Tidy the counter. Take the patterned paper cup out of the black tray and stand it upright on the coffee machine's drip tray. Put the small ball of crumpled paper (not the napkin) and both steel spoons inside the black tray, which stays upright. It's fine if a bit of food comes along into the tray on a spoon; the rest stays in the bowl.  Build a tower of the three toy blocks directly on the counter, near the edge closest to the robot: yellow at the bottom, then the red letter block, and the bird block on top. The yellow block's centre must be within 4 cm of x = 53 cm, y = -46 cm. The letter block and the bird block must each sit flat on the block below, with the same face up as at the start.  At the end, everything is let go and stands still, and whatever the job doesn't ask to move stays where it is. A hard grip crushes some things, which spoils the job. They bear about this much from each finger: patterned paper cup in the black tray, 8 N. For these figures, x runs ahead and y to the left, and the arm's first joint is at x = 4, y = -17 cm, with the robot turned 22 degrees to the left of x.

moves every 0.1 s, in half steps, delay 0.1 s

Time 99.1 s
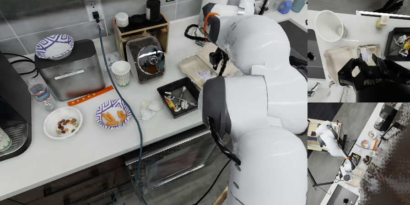C554 R577663418503600499410502457045e549576304

R497526515502494506500
R497520513501496504500
R496508511
R496500508
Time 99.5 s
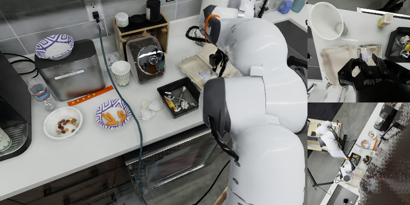C554 R577667420500600499411500454045e549578305

R497494503
R499494498
R499496496
R501498494
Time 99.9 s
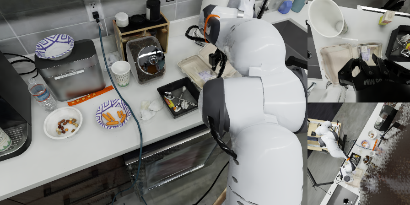C554 R577667421500600500411500454045e550579306

R501498494
R501498494
R501498494
R501498494
R501498494
R501498494
R498498494
R498498494
R498498494
R499498496
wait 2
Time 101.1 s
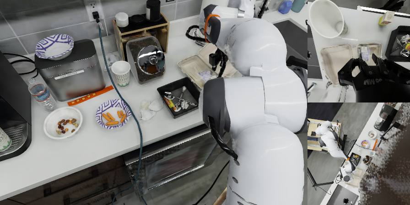C554 R577666420500600500411500454045e550579306

hold
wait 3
R498508501
R497516500
R497534500
